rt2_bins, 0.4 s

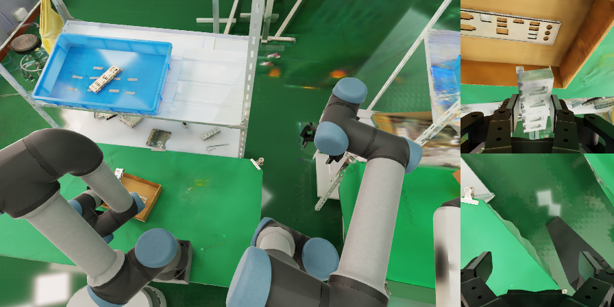R 319 -245 557, -2 -1 -100, -66 -75 3, 85. L 276 545 251, 67 -3 -74, 10 99 5, 30. Camera -158 37 1311, 51 1 -86, 6 -100 3

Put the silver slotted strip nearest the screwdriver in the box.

0 128 128 128 128 128 128 0 127 129 112 126 135 120 255
